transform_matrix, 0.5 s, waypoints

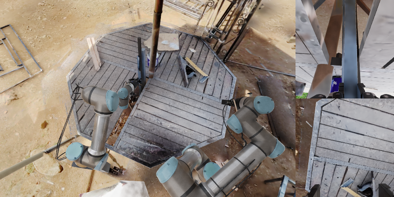R 379 -494 422, 49 2 -87, -1 100 1, 87. L 723 147 76, 85 -26 -47, 26 96 -6, 22. Camera -149 -61 1298, 49 7 -87, 15 -99 0
right matrix: -0.874 -0.013 0.486 0.379 -0.005 1.000 0.018 -0.494 -0.486 0.013 -0.874 0.422; gripper: 0.087
left matrix: -0.465 0.257 0.847 0.723 0.065 0.964 -0.257 0.147 -0.883 -0.065 -0.466 0.076; gripper: 0.022

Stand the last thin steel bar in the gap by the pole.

left matrix: -0.486 0.255 0.836 0.738 0.064 0.964 -0.257 0.148 -0.872 -0.072 -0.485 0.068; gripper: 0.000
